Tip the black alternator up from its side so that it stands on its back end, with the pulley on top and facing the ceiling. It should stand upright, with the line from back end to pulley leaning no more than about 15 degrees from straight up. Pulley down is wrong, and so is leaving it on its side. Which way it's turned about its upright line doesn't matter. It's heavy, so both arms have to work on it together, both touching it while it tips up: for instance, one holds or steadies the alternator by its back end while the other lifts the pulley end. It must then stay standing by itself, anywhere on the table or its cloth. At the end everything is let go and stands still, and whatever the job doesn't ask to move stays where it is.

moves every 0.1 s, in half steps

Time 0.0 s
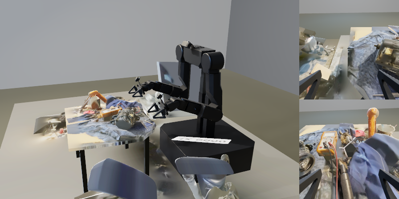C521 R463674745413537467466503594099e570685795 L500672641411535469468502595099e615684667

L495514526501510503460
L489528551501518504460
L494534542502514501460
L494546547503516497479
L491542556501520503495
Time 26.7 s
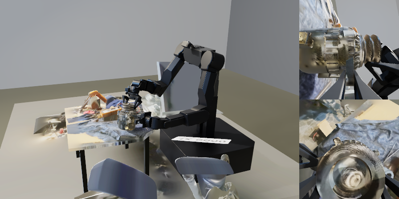C521 R464672670467578447415500553086e512662763 L477682657429503570511402515013e586677648

R483506469 L491508478515498488490
R486506474e477474486 L493508483511498491490
R489506477e476474490 L494506485511498493490
R490506480 L496506488508498494490
R491508484 L498504489508500494490e496494488
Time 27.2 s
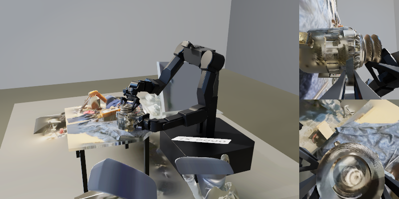C521 R461673665467578447415500553086e508658760 L475683654428501570503400504013e583676646

R493504485 L497504490508500496490e498494487
R493504485 L497504490504500495490
R493506485e486482491 L497506490505500493490
R494504487501502498516e486482493 L499504491503500497528
R497502490500502500516 L502502494501500498528
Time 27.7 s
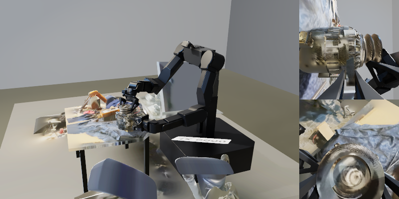C521 R460674663467578447416501554093e506655759 L475684654429499571500400499026e582675645

R498504493500500500513 L500502494501498498522
R497504497 L499492485499496502505
R494504498 L499490485
R494504498 L499492485
R494502498 L501492485
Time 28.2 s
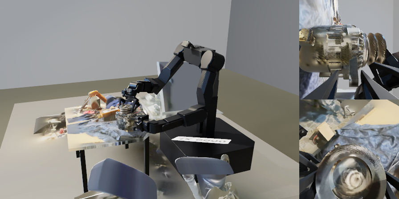C521 R460674663467578447416502554099e506655759 L475685655430500571499400499039e582675645

L500492487
L499494489
L501496492
L502498494
L501496496
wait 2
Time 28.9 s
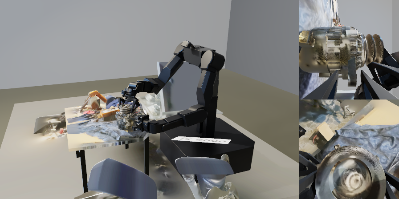C521 R459674663467579447416501554099e506655759 L475684654429499570500400499039e583675645

hold
R506480508497500503500 L516500484
R511460517491500507500 L532500469
R516444522485500512500 L540498459
R514452528486500510500 L536496457
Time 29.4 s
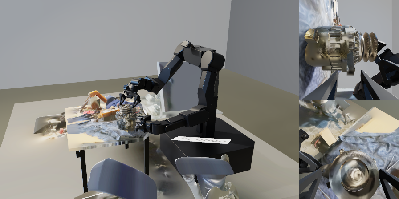C521 R462665662464573442415500552100e506655760 L479684649429499570500400499039e586675643

R515470529488500504500 L527490471
R512478527490502503500 L519490481e522490474
R507490523495502502500 L515496486e520490473
R510484527492502504500e502508530 L525494483495502496500
R512474534490502505500e504510537 L529478483
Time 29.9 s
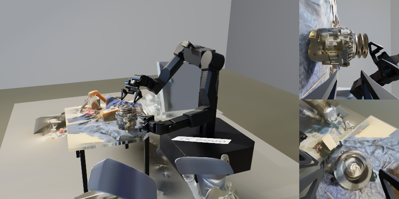C521 R463657666460567437416500554100e506657764 L484680643428499570500400498039e591673639

R511484529494500504500 L523482489
R512500513 L509492493
R507510509 L503500497
R507512509
R507512509
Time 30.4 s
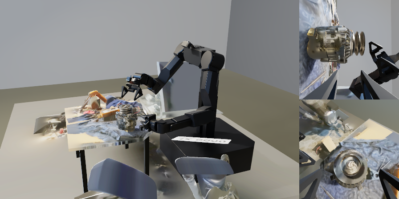C521 R464655668459565436415499553100e506657767 L485679642428499570500400499039e593673637

R507512509
R504510508
R500504506
R498502506
hold
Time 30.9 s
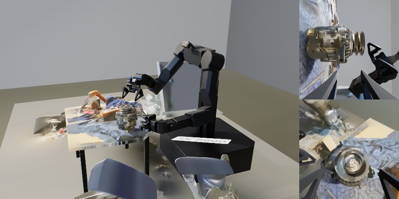C521 R465656669460565436415500553100e507658768 L486679642428499570500400499039e593673637

hold
hold
hold
hold
hold
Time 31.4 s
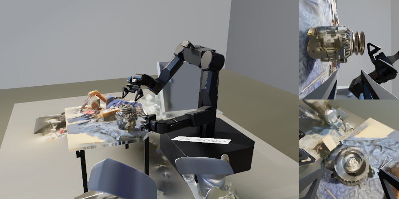C521 R465656669460565436415500553100e507658768 L486679642428499570500400499039e593673637

hold
hold
hold
hold
hold
